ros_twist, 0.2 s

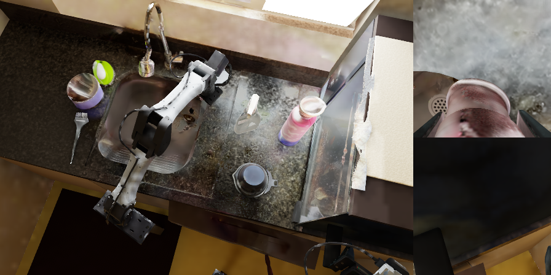R 272 -402 298, 82 0 -57, -3 -100 -4, 98. L 533 243 44, 21 8 -97, -16 -98 -11, 50. Camera 79 -62 1118, 27 19 -94, 56 -83 0

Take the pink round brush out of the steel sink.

right_twist: {linear: {x: 0.000, y: 0.000, z: 0.000}, angular: {x: 0.00, y: 0.00, z: 0.00}}
right_gripper: {position: 0.098}
left_twist: {linear: {x: -0.058, y: -0.084, z: -0.015}, angular: {x: 0.04, y: 0.18, z: -0.34}}
left_gripper: {position: 0.039}
